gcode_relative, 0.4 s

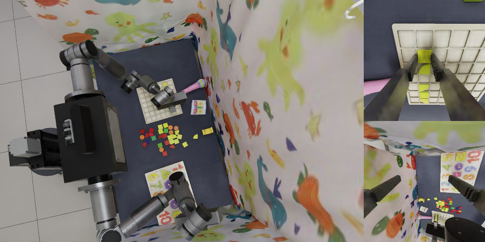R 376 -374 319, 28 -1 -96, -96 1 -28, 92. L 338 161 18, 0 1 -100, -100 -7 0, 24. Camera 317 -184 1439, 4 17 -98, 98 -22 0

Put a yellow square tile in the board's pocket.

T2 G91 G1 X0.0 Y0.0 Z0.0 A0.0 B-0.4 C0.0 S38.7
